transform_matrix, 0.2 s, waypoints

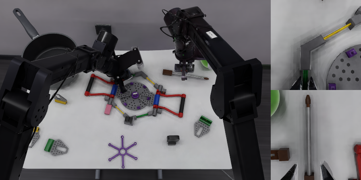R 465 -199 62, -3 -21 -98, -99 16 0, 28. L 461 -7 14, 16 -57 -81, -97 -26 0, 7. Camera 19 -13 841, 42 -2 -91, 0 -100 2
right matrix: -0.156 -0.987 -0.032 0.465 -0.964 0.159 -0.213 -0.199 0.216 -0.002 -0.976 0.062; gripper: 0.028
left matrix: 0.210 -0.965 0.157 0.461 -0.781 -0.262 -0.567 -0.007 0.588 -0.004 -0.809 0.014; gripper: 0.007

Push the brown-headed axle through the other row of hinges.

right matrix: -0.155 -0.987 -0.031 0.465 -0.964 0.158 -0.214 -0.199 0.216 -0.003 -0.976 0.062
left matrix: 0.206 -0.965 0.163 0.463 -0.775 -0.262 -0.575 -0.009 0.597 -0.008 -0.802 0.017; gripper: 0.000
